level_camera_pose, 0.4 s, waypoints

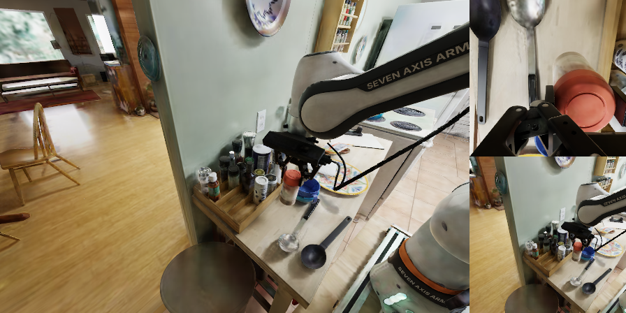R 184 374 422, 3 100 0, -73 2 68, 57. Camera 568, 0 57 82, 100 0 0
R546594355503600500427502568057

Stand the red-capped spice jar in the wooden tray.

R512597355500600500429500570017
